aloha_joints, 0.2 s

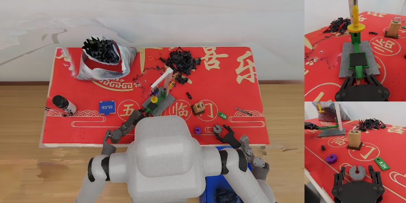R joints -53 32 20 -76 42 -44 60, 182 -373 43, 79 57 -21, 59 -81 1, 65. L joints 30 26 15 -110 -7 2 -26, 323 61 47, 63 -70 -33, -74 -67 1, 18. Camera 0 44 1200, 32 -1 -95, -5 -100 0
[0.518, 0.452, 0.259, -1.917, -0.117, 0.037, -0.453, 0.25, -0.932, 0.555, 0.349, -1.331, 0.725, -0.760, 1.041, 0.90]

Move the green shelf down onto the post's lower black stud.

[0.510, 0.447, 0.263, -1.912, -0.115, 0.041, -0.453, 0.00, -0.932, 0.555, 0.349, -1.331, 0.725, -0.760, 1.041, 0.90]
